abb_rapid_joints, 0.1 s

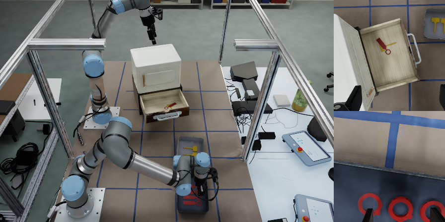R joints 87 -54 87 -124 -89 -10, 687 -271 26, -1 0 -100, 12 -99 0, 65. L joints -73 -91 -32 -132 86 16, 426 336 692, 26 0 -97, -1 -100 0, 87. Camera 496 -1158 1490, 0 74 -68, 100 0 0
T_ROB_R: MoveAbsJ [87.0,-54.1,86.9,-124.0,-89.3,-9.9], vmax, fine, tool0;
T_ROB_R: g_MoveTo 64.9;
T_ROB_L: MoveAbsJ [-73.3,-91.1,-32.5,-131.9,86.1,16.4], vmax, fine, tool0;
T_ROB_L: g_MoveTo 87.3;

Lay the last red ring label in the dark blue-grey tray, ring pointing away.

T_ROB_R: MoveAbsJ [87.0,-56.1,86.1,-121.6,-89.3,-9.9], vmax, fine, tool0;
T_ROB_R: g_MoveTo 87.8;
T_ROB_L: g_MoveTo 87.8;
